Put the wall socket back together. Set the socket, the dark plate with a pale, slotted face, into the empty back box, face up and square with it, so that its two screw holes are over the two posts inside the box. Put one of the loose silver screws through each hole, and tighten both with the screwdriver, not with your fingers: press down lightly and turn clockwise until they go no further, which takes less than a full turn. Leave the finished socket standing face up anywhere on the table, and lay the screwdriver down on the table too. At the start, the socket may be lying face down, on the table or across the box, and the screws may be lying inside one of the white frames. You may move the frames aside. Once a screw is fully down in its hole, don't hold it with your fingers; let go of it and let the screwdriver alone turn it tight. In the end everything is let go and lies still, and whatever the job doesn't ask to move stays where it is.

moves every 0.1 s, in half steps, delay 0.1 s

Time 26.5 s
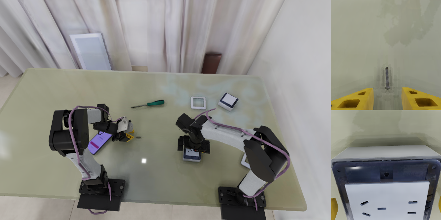C558 R537716326500600499599500487093 L463717349579562498497500400025

R502456500
R506472496
R509490491
R509494491
R506494494
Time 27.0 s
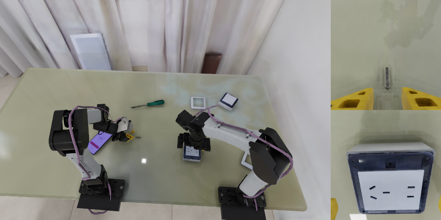C558 R536710327499600500599501487093 L463717349579562498497500400025

R506494496
R504496498
R502496498
hold
hold
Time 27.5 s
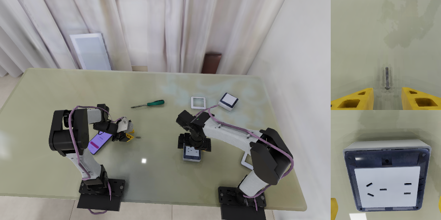C558 R537710326499600499599501487093 L463717349579562498497500400025

hold
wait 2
R501498492506494496500
R501494482512488495500
R504490468523480494500
R507490456531476490500
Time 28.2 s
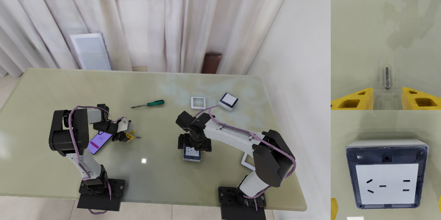C558 R537708325501600503600500490093 L463717349579562498497500400025

R509492459537474491500
R509492465541474493500
R512492473544476495500
R512492477546478497500
R511490483546480501500 L512514501
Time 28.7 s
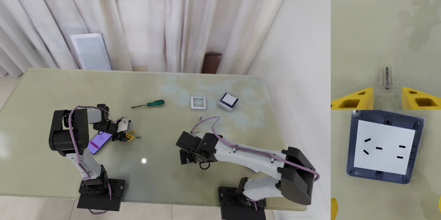C558 R538705314501597526599496510093 L463717349579562498497500400025

R511492487546480503500 L524526500
R506494498536488505500 L524526498
R504494498536488507500 L519526493
R504494496539486509500 L508522499
R502498494530488506500 L506518498
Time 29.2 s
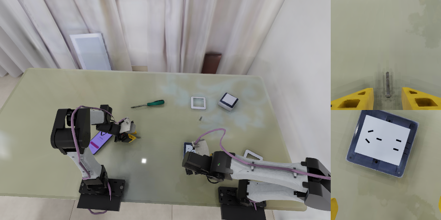C558 R541702309494588547597495523093 L466720349578562498498499400025

R504494498531490510500 L504516496
R502494502533490510500 L504514494
R504498496531490510500 L505514492
R502496498529490512500 L505514490
R500494500531492516500 L505514490
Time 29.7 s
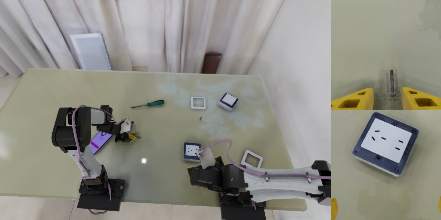C558 R543701305483578560594495533093 L466722350578562499498500400025

R500496498531490516500 L505512492
R500494498529490518500 L505510490
R500494502527494518500 L505508490
R498496506519498513500 L505508490
R495498508514500507500 L505508490
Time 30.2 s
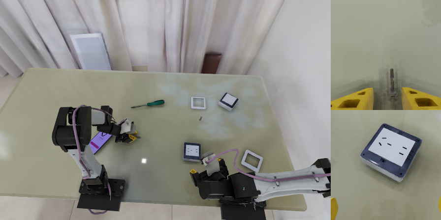C558 R544700303470566569591500541093 L466723350578562499499500400025

R493498508510502505500 L505506492
R496502506508502503500 L502504496
R496504504
R496504504
R498504502
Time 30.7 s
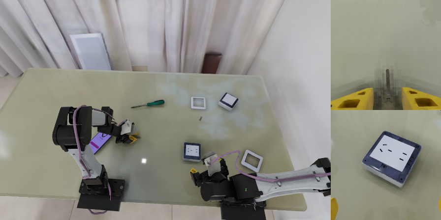C558 R543699304468562572592501540093 L466724349579562498498499400025

hold
hold
L500500500500500500475
L500500500500500500475
L500500500500500500491
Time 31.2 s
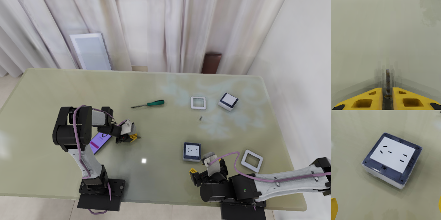C558 R543700304468561573592501540093 L466724349579562498498499400007

L500500500502500500495
L500500500500500500495
L500500500500500500495
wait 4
L500490500
L500480500
L512472505486496503495
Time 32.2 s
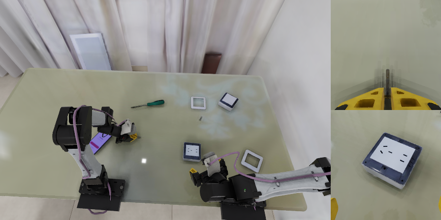C558 R543700304468561573592501540093 L466724349579562498498499400006

L525466512472490506495
L535462518463484509495
L537464519455478513495
L533468512449476516495
L533470510446474520495
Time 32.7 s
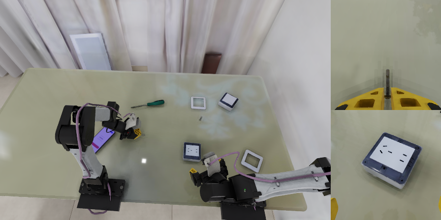C558 R543700304468561573592501540093 L473719351578562491503482402006

L534474506446472522495
L534482500444472524495
L534488498444472526495
L536490501446470528495
L536490501448470528495
